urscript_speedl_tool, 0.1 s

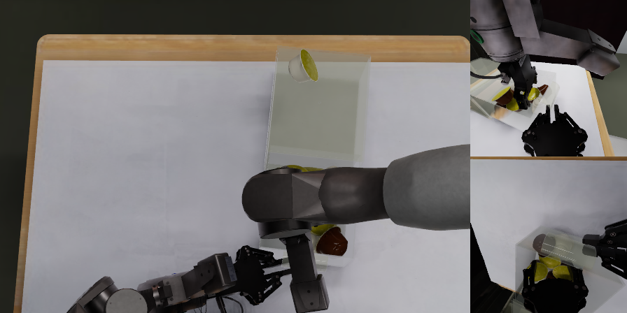R 128 1172 244, 28 95 12, -95 29 -8, 68. L 77 1160 168, 93 26 26, 26 0 -96, 9. Camera 1235, 0 96 29, 100 0 0

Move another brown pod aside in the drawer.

speedl(in_tool([0.000, 0.000, 0.035, 0.00, 0.00, 0.00]), a=5) # right
rq_move(6) # right
speedl(in_tool([0.000, 0.000, 0.000, 0.00, 0.00, 0.00]), a=5) # left
rq_move(255) # left
